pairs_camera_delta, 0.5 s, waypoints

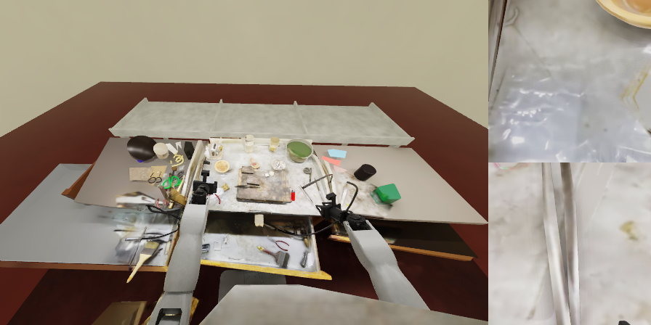R 452 254 809, -22 -10 97, 95 -23 20, 44. L -230 127 846, -9 -20 98, 99 10 12, 89. Base. Camera 1114, 0 -63 -77

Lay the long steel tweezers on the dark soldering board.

R: position x=+7 y=+6 z=-1 grip=+1 | base forward=+0 left=+0 turn_left=+0.0
